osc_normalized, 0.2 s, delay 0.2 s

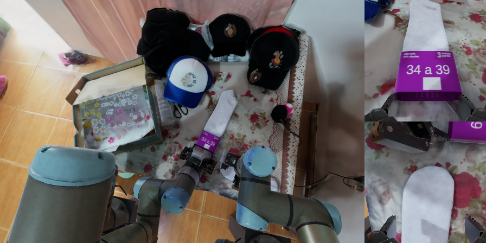R 282 -171 54, 0 0 -100, 98 -22 0, 88. L 339 -19 17, 67 -19 -72, -28 -96 0, 80. Camera 200 -47 868, 28 16 -95, 20 -97 -11

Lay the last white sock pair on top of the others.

[0.003, 0.003, 0.007, -0.001, -0.007, 0.000, -1.00, 0.000, 0.000, 0.000, 0.000, 0.000, 0.000, -0.84]
